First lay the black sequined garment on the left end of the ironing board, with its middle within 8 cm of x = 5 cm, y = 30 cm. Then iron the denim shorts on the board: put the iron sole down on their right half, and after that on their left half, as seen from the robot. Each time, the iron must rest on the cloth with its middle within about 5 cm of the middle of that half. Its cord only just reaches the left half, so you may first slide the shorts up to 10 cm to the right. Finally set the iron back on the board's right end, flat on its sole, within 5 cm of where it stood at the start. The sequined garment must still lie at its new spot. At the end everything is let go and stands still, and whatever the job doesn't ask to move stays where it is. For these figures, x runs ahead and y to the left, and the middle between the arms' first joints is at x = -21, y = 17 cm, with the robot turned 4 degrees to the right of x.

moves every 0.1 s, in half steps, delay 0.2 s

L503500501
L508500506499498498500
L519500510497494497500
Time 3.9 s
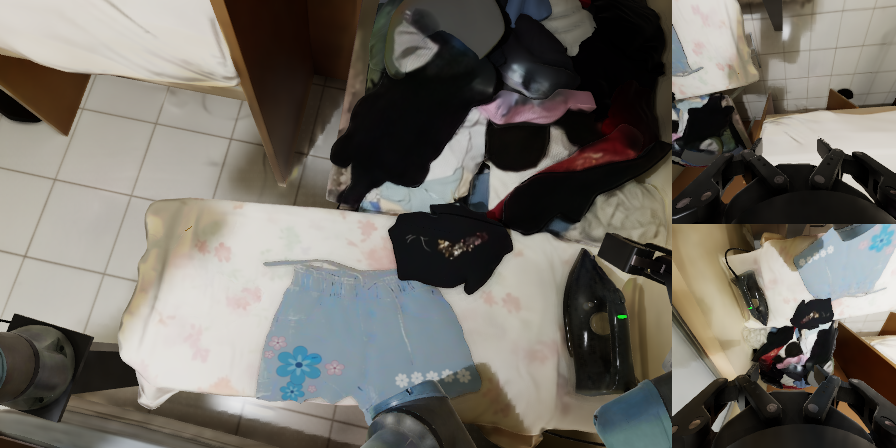C575 R585646279513588545404499529088 L365647340513589544404500528088

L532498518496490495500
L544498523495488493500
L555500529495486491500
L564500532492484490500
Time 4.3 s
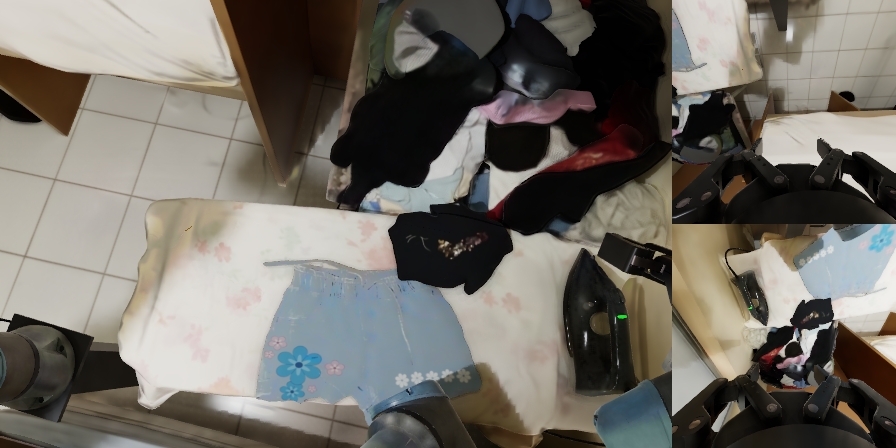C575 R585646279513588545404499529088 L369647341513589543403503524088

L577500537492482490500
L587504537490478489500
L598508537490476489500
L609512538489474487500
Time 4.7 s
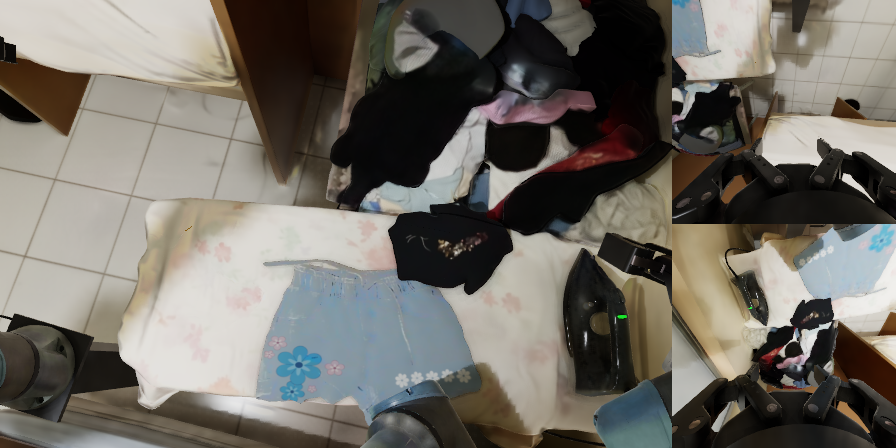C575 R585646279513588545404499529088 L381648347514590540401509513088

L621516536490472489500
L630520532489470487500
L639524527488468489500
L646530523487468488500
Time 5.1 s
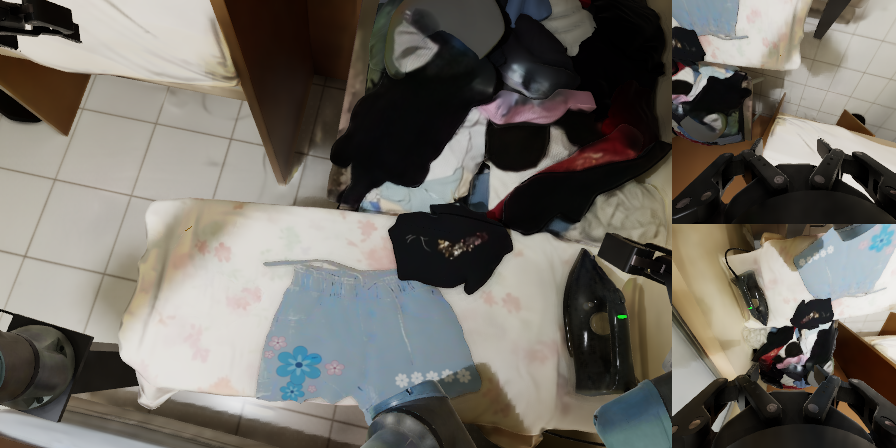C575 R585646279513588545404499529088 L400650354514592537402517496088

L655538517488466489500
L660544509490464489500
L667550498490464489500
L668556489490464489500
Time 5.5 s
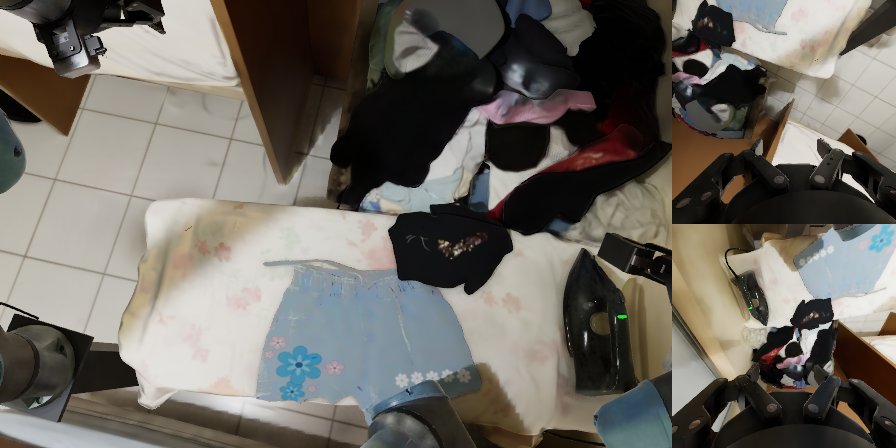C575 R585646279513588545404499529088 L427656357514594532406523474088

L671564480488464489500
L670570472488462491500
L671574461491462493500
L665580452491462493500
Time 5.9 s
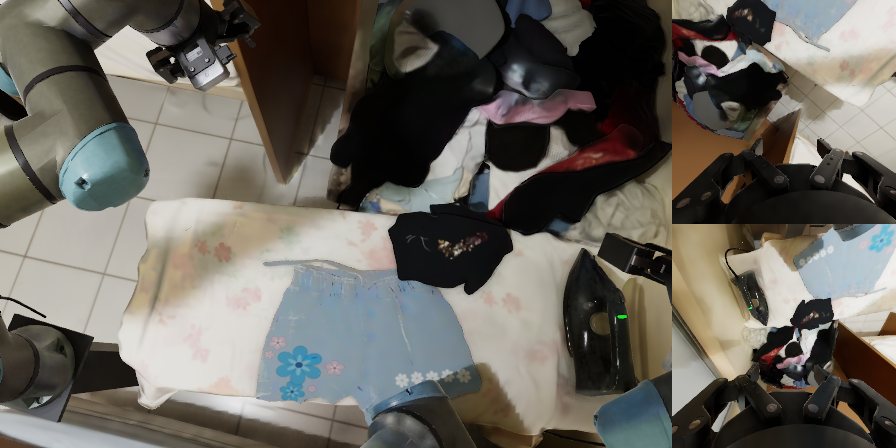C575 R585646279513588545404499529088 L457667355513595529416526452088

L662584443493464492500
L656588436493464492500
L648590426494466494500
L640592423494466496500
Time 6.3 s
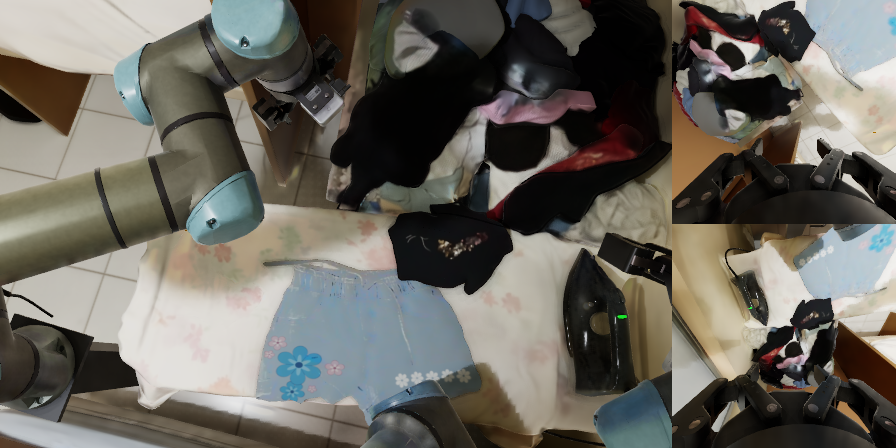C575 R585646279513588545404499529088 L486681346511596526431526432088

L628592419494468496500
L621592417496468495500
L608590415496470495500
L599588414498472494500
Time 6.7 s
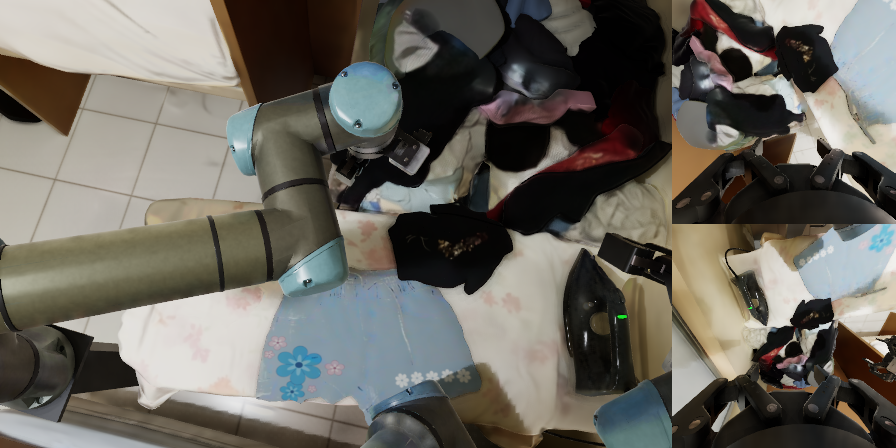C575 R585646279513588545404499529088 L508696334509596525446526420088

L586582419499474496500
L574578423499476496500
L564570430499480496500
L554564436499482496500
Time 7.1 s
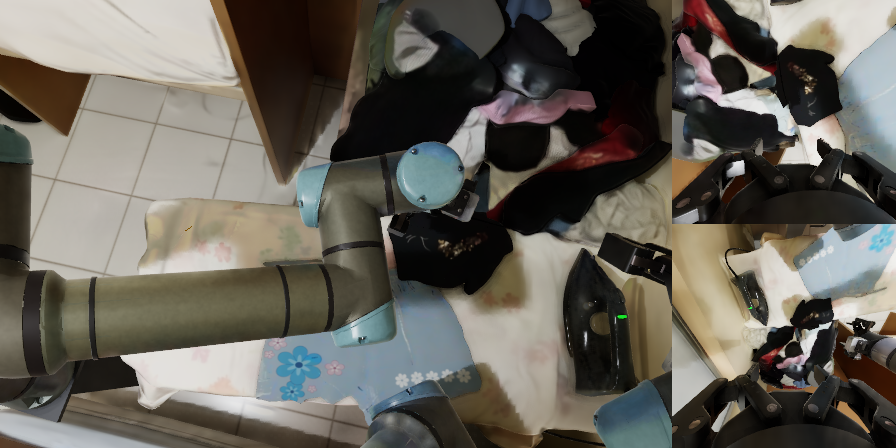C575 R585646279513588545404499529088 L528713317507597525464526410088

L545554446499486498500
L535544456499488498500
L525532468499492498500
L516520479501494497500
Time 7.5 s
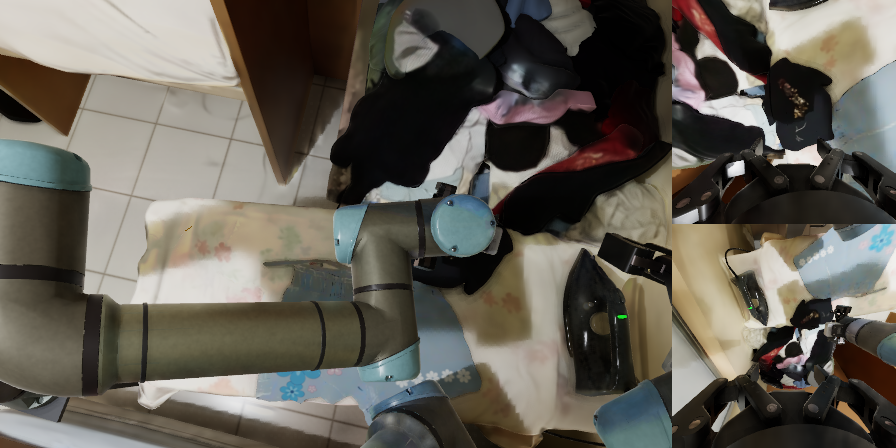C575 R585646279513588545404499529088 L537724306506597525474525407088

L507508491
L503502497
hold
hold
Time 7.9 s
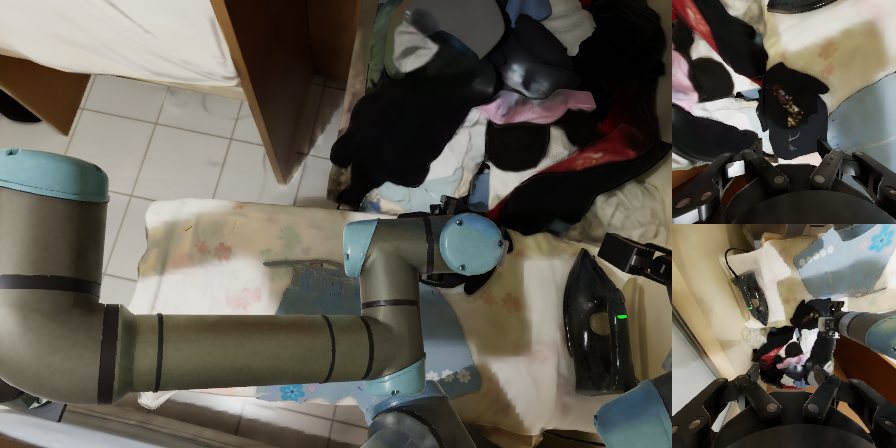C575 R585646279513588545404499529088 L540727303506597525477526406088

hold
L507514502500498500477
L511524502500496500477
L516528503500494500479
L514520504500496500495
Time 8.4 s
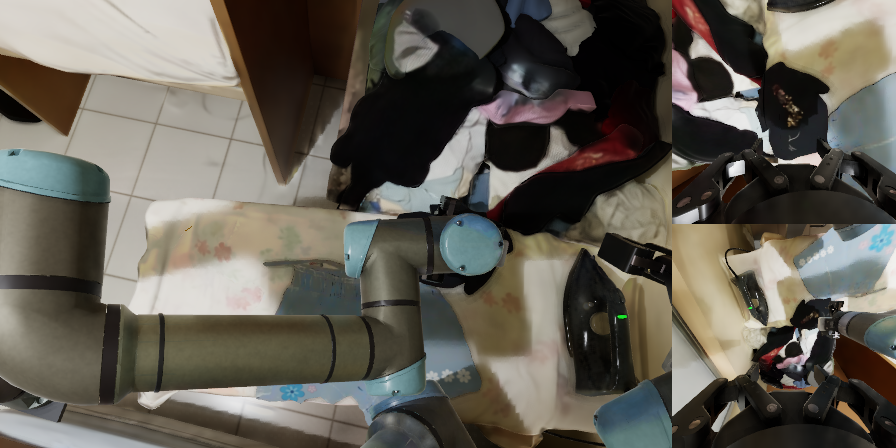C575 R585646279513588545404499529088 L540728303506597525478526406078

L512518504500496500472
L510518503500496500472
L510518503500496500473
L511518502500498500488
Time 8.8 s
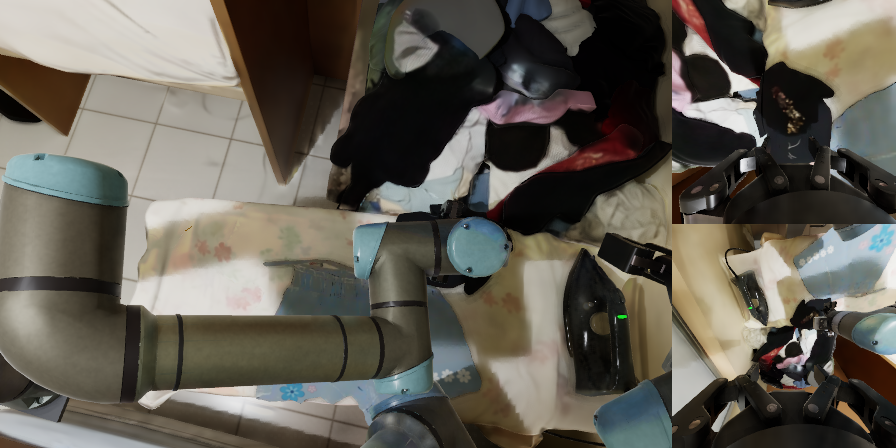C575 R585646279513588545404499529088 L542732303505597526480526405057

L510516503500498500500
L510514503
L508510504500496500500
L507510502
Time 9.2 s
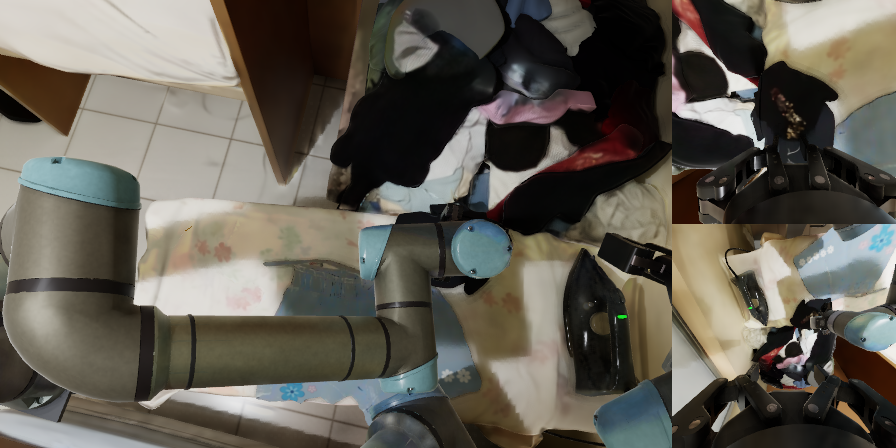C575 R585646279513588545404499529088 L544736303504597526482526405037

L503510503
L503510501
L503510501
L503508501
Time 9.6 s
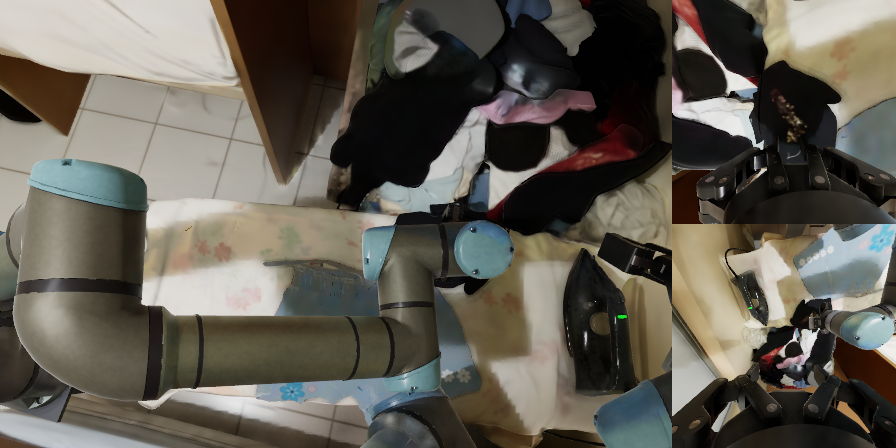C575 R585646279513588545404499529088 L545738303504597526483526405037

L503508501
L501508502
L501504502
L501504502
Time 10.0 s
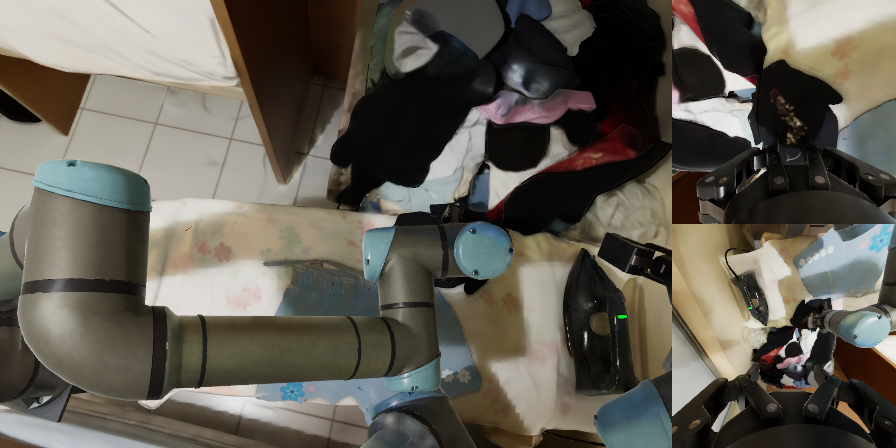C575 R585646279513588545404499529088 L545739303504597526483526405037

L501504502
L501506502
L501506502
L501506502
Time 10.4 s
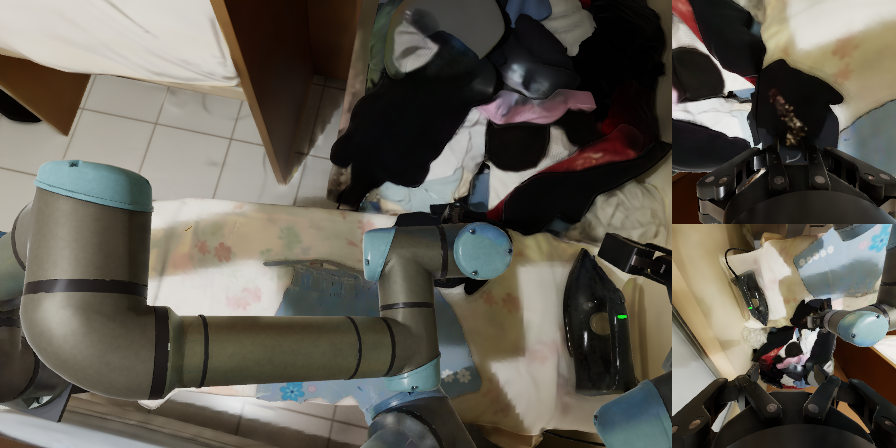C575 R585646279513588545404499529088 L545740303504597526483526405037

L501508502
L501506502
L501506502
L500506500
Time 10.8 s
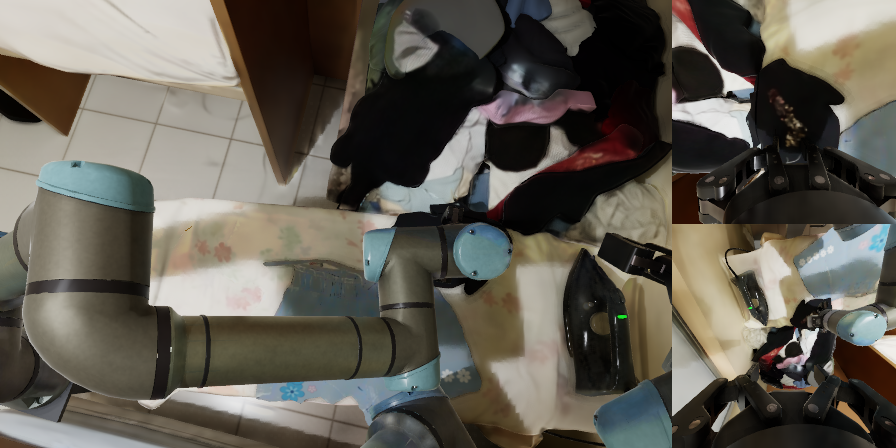C575 R585646279513588545404499529088 L545741304504597526483526405037

L500508500
L498506501
L501504502500500500463
L501502502500500500463
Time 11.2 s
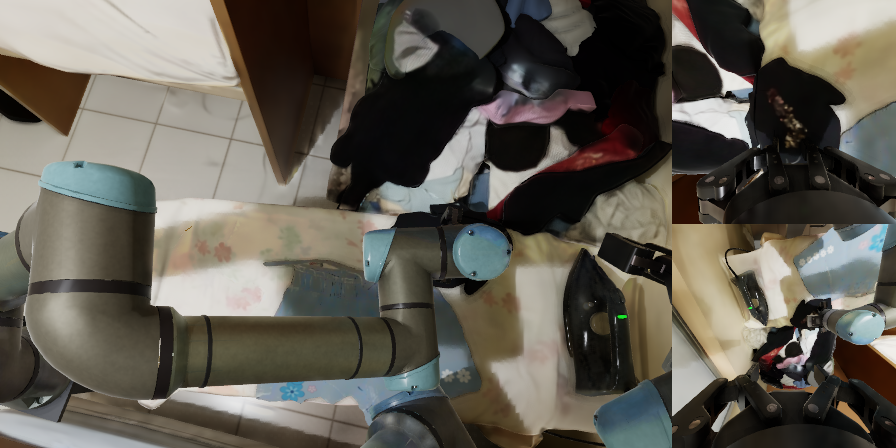C575 R585646279513588545404499529088 L545742304504597526483526405037

L501500502500500500465
L500500500500500500476
L500500500500500500477
L500500500500500500477
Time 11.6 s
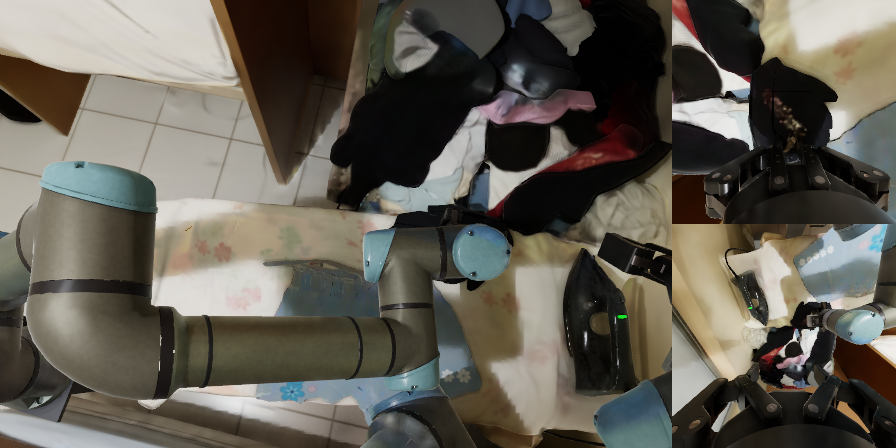C575 R585646279513588545404499529088 L545742304504597526483526405024

hold
hold
hold
hold
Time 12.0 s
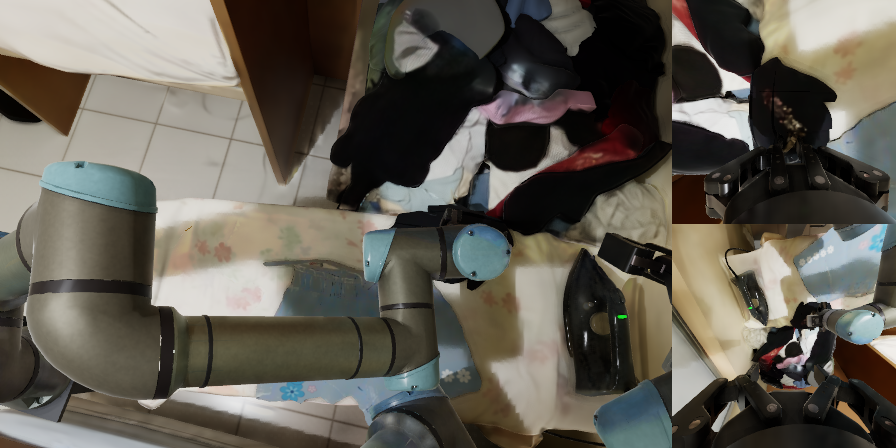C575 R585646279513588545404499529088 L545742304504597526483526405023

hold
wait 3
L497488499
L497476497
L495470498
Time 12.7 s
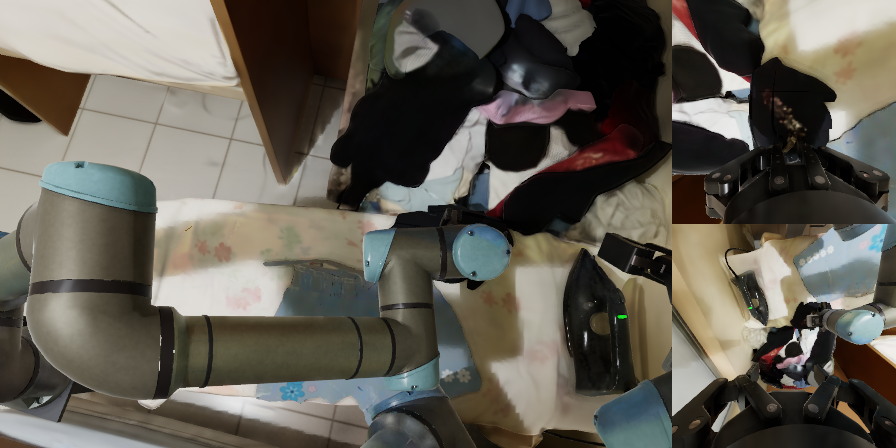C575 R585646279513588545404499529088 L545742304504597526483526405023

L499464496
L501462496
L500458494
L498458494
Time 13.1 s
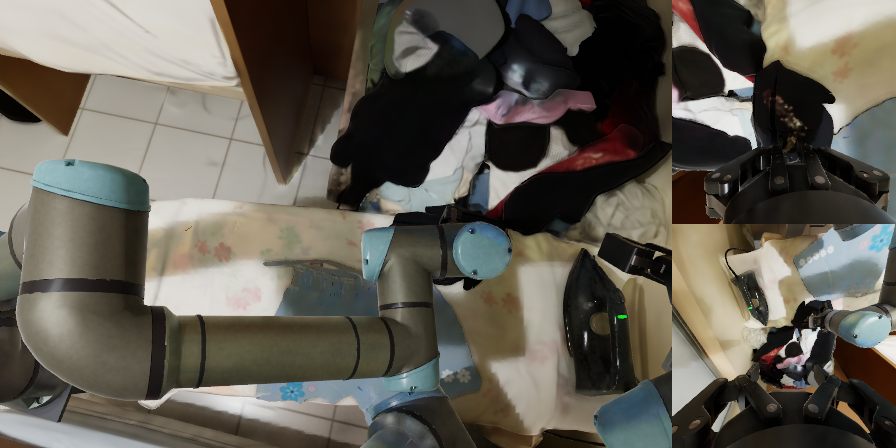C575 R585646279513588545404499529088 L544738303503597526483526405023

L498458494
L499462496
L501462496
L501460496
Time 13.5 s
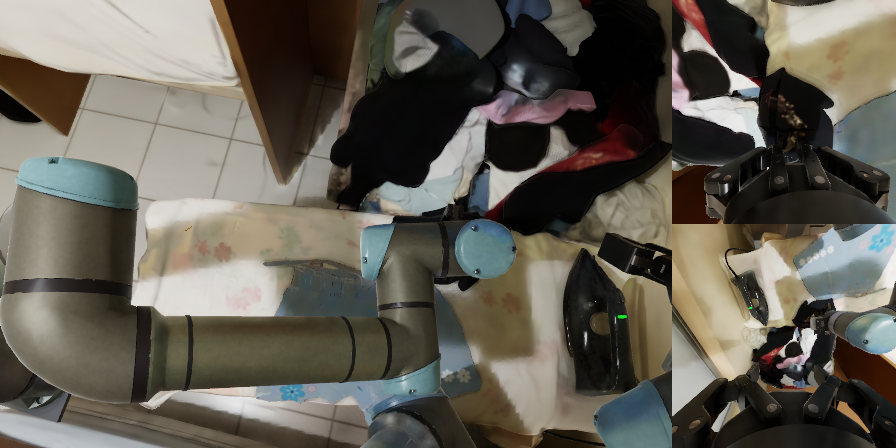C575 R585646279513588545404499529088 L544733303503597526483526405023

L500456494
L498456494
L498456494
L498458494
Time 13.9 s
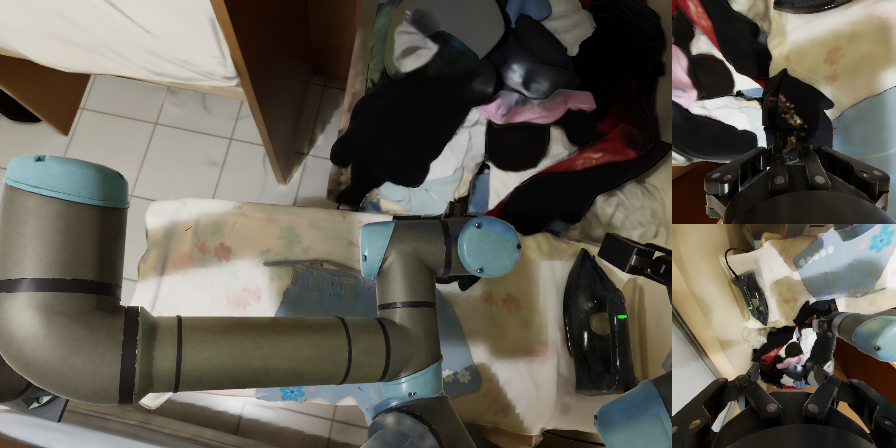C575 R585646279513588545404499529088 L543727302503597526483526405023

L501464496
L501464496
L501462496
L498456494499500498480
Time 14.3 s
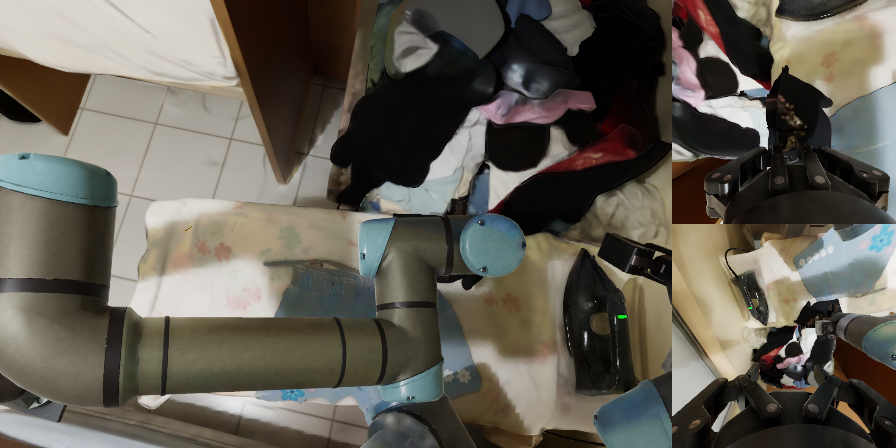C575 R585646279513588545404499529088 L542722301503597526483526405022

L498456494499500498480
L498458494499500498480
L498458494
L501466496
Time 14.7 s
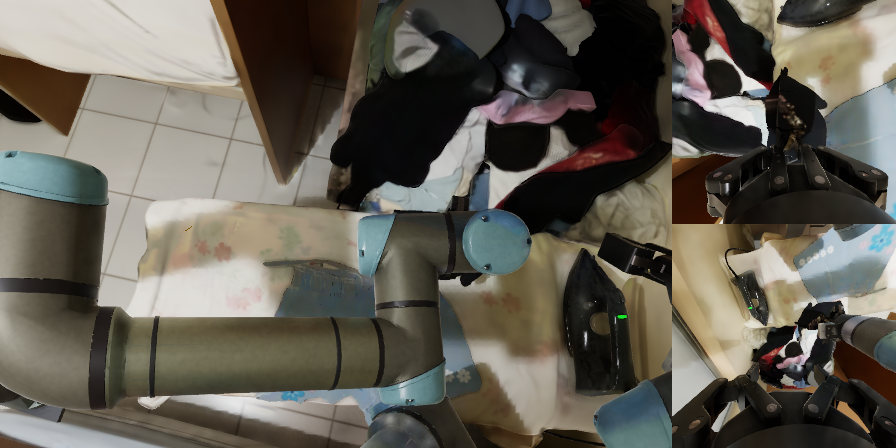C575 R585646279513588545404499529088 L542716301503597525483526405020

L501466496
L500464494
L497458492
L498460494
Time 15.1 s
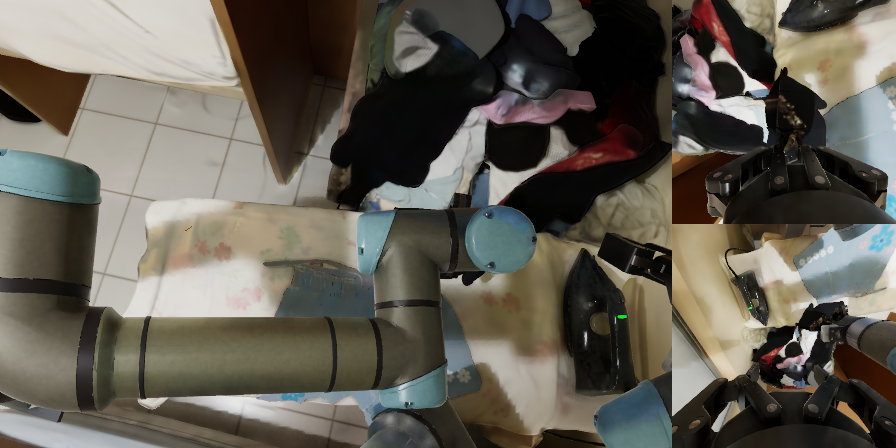C575 R585646279513588545404499529088 L541711300503597525483526405020

L499474496
L501484497
L501490497
L501492497
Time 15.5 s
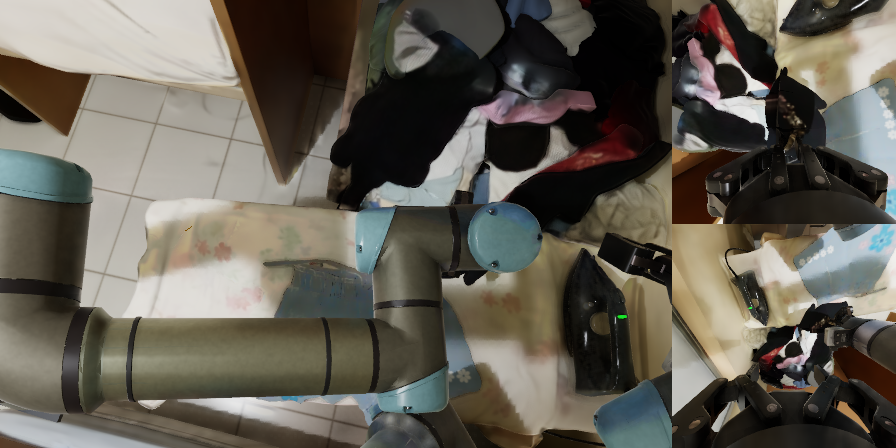C575 R585646279513588545404499529088 L541706300503597525483526405020

L501492497
L502492499
L502494499
L502496499
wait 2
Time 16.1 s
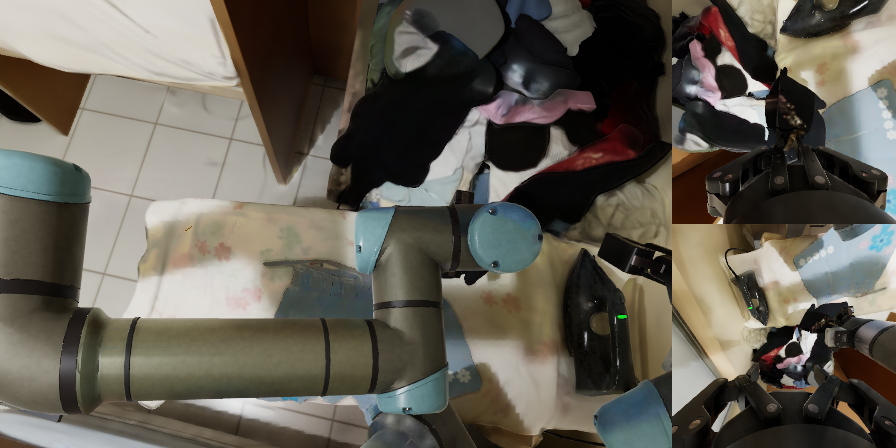C575 R585646279513588545404499529088 L541706300504597525483526405020

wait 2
L492498503
L470492506500496500490
L435488514500490500490
L400484523498484501490
L368484528498480501490
L342486528497476499490
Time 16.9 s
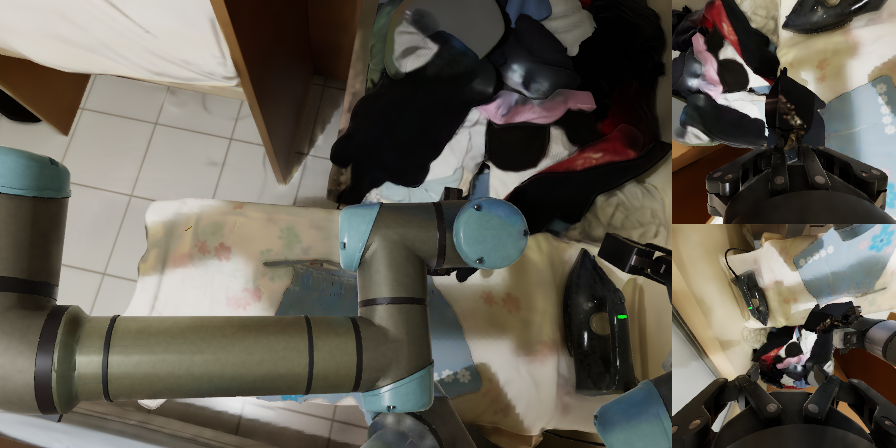C575 R585646279513588545404499529088 L534704301503597525487526404020

L317492529497474499490
L301500526497472499490
L288512520498470501490
L286522514498470501490
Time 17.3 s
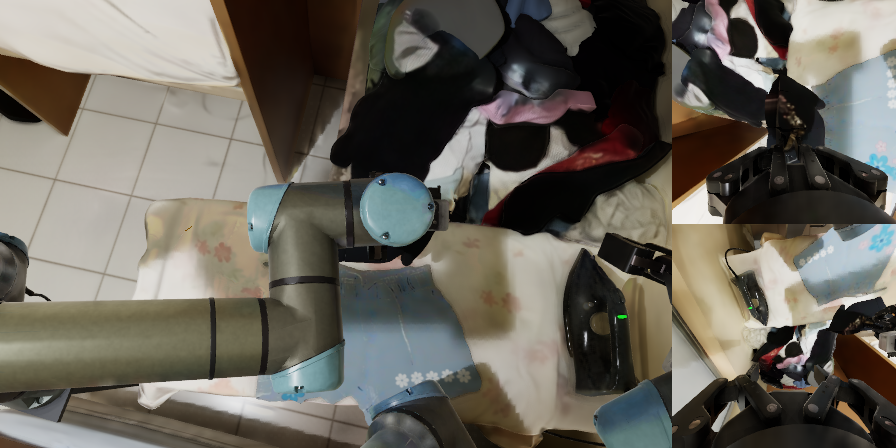C575 R585646279513588545404499529088 L505701306500597524501524403020

L289534509498472501490
L302540504498474501490
L324544501500476500490
L353542499500480500490
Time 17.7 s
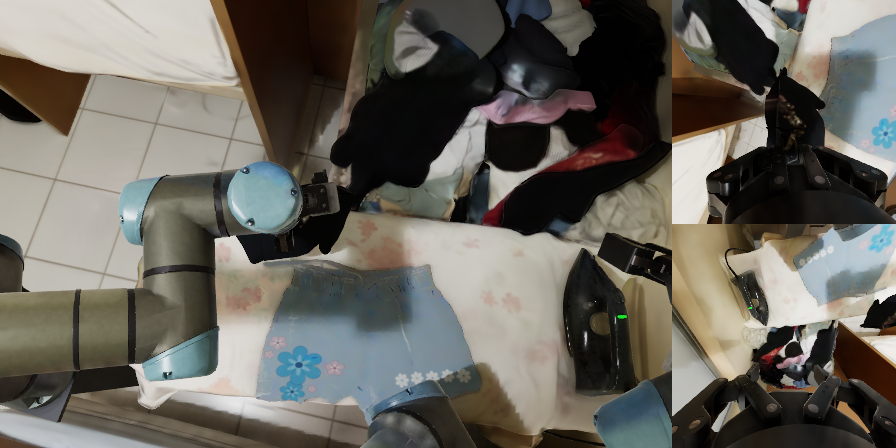C575 R585646279513588545404499529088 L467705308496597523519523404020

L387536498500486500490
L429524498500492500490
L468514499
L492506501
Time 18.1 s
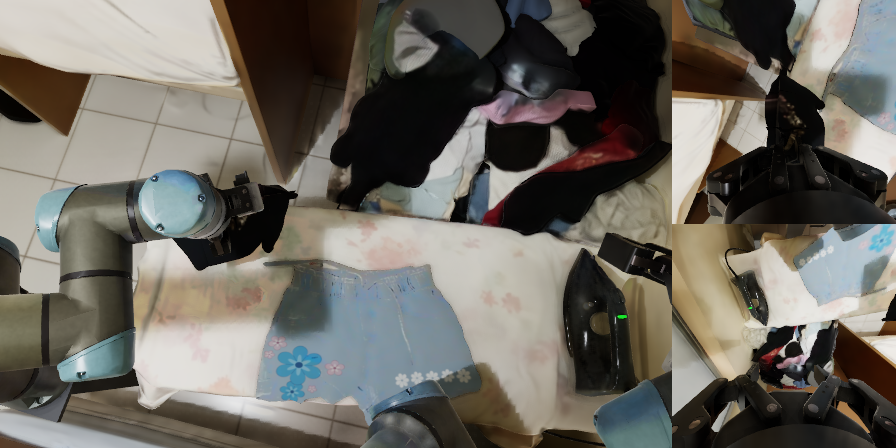C575 R585646279513588545404499529088 L442712308493597522529523407019

L498504501
L498504501
L498504501
hold
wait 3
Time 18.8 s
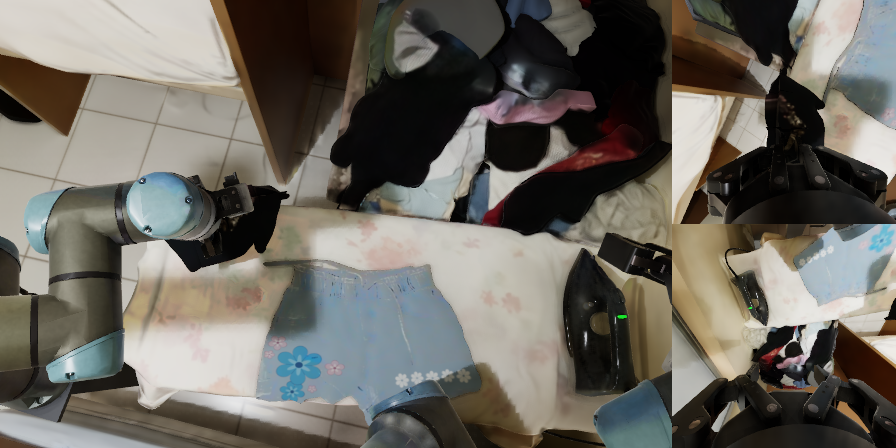C575 R585646279513588545404499529088 L440713307493597522530523407019

L494508494
L489516487
L487522481
L493514487
L493514486
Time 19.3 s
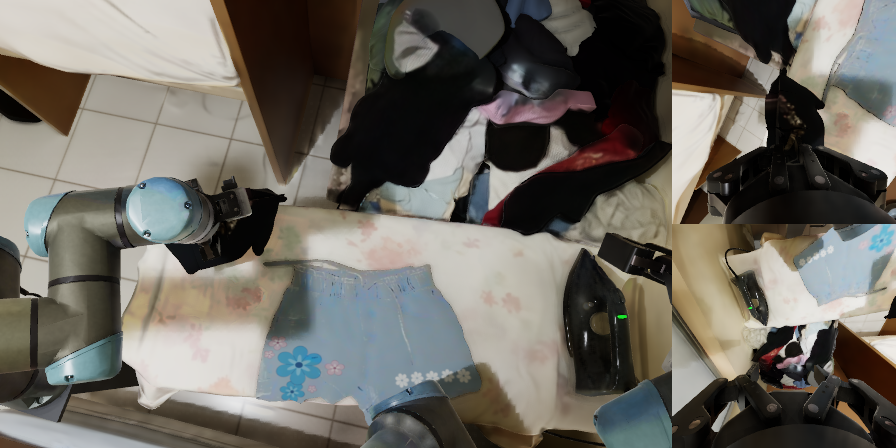C575 R585646279513588545404499529088 L438715306493597522530523407019

L490516484
L488522479
L489522481
L488522479
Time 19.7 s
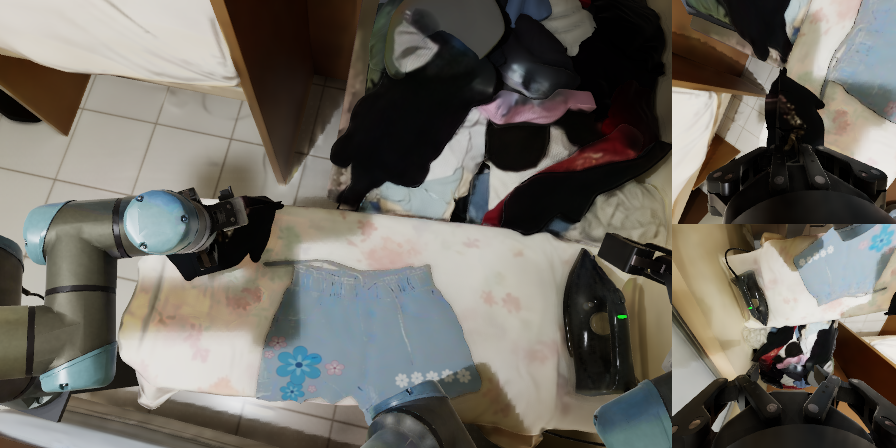C575 R585646279513588545404499529088 L436718304493597522530523408019

L486522479
L490516484
L490516484
L490518482
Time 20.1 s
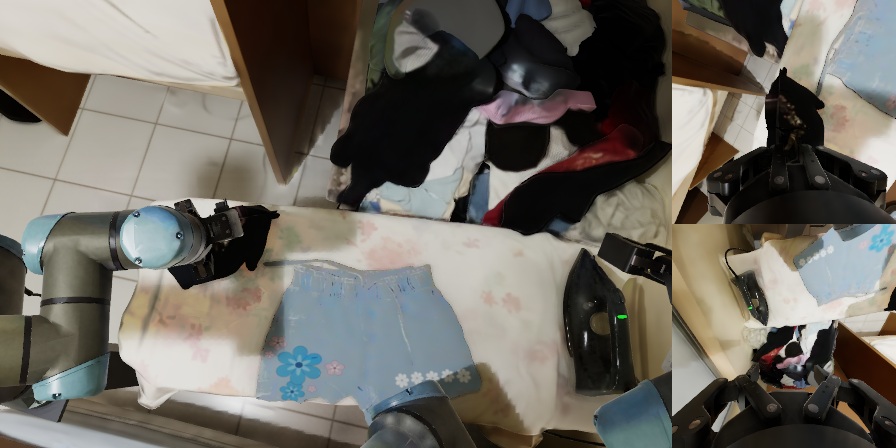C575 R585646279513588545404499529088 L434723300493597522530523408019

L488522477
L488520477
L488520477
L490514484
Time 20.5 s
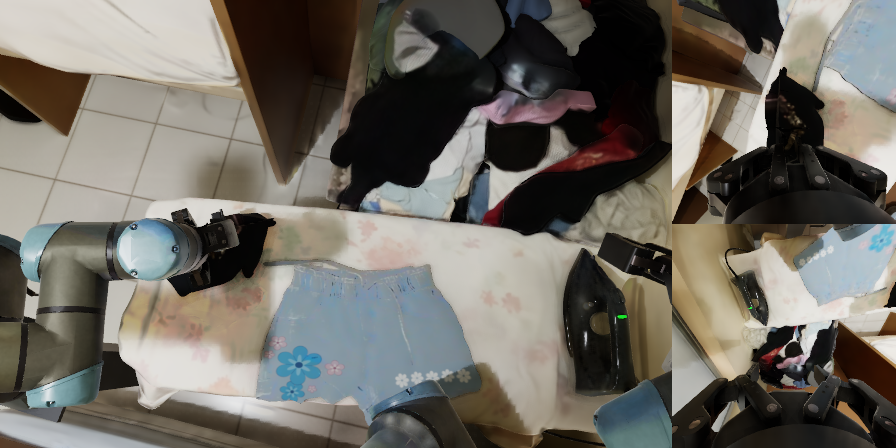C575 R585646279513588545404499529088 L432726297493597522530523408019

L490512484
L490510484
L488514479
L489514481
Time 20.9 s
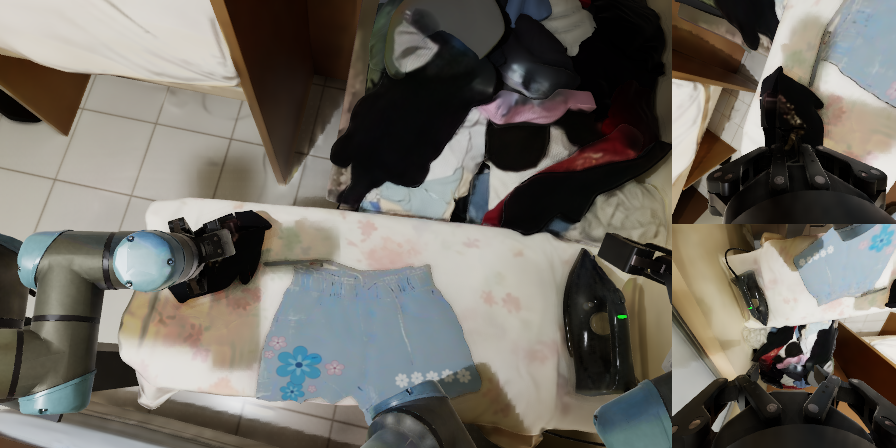C575 R585646279513588545404499529088 L430729294493597522530523408019

L493510486
L492508488
L493506487
L490508484
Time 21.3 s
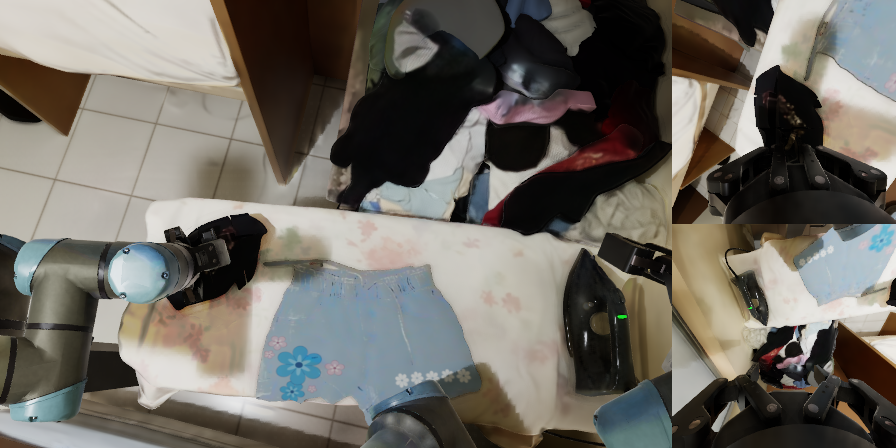C575 R585646279513588545404499529088 L428731291493597522530523408019

L493506486
L493506487
L494504489
L495504491
